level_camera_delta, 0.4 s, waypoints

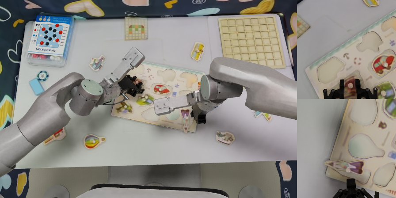R 140 802 178, -9 99 -4, -14 3 99, 0. L -53 815 295, 46 77 45, 70 0 -71, 22. Camera 839, -1 96 28, 100 1 0

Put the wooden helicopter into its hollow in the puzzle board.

R500500500500500500500 L502502501500500500491
